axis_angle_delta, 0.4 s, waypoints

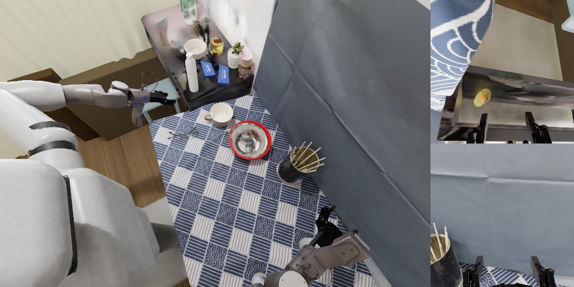R 569 -240 249, 95 14 -29, 14 -99 0, 70. L 323 528 38, 69 17 -70, -31 95 -8, 55. Camera 245 -99 849, 19 35 -92, 89 -46 0

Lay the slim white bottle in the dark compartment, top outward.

left position: 4.6 -2.9 15.9; rotation: -0.08 0.95 0.32 9.8; gripper: 5.6
